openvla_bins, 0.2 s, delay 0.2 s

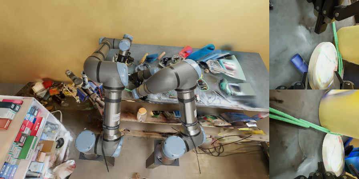R -78 -89 1267, -75 11 66, -63 -43 -64, 0. L -145 -146 1283, -32 83 46, -43 30 -85, 49. Camera 1088, 2 -51 -86

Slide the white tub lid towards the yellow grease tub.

128 128 128 128 128 128 0 128 128 128 128 128 128 140
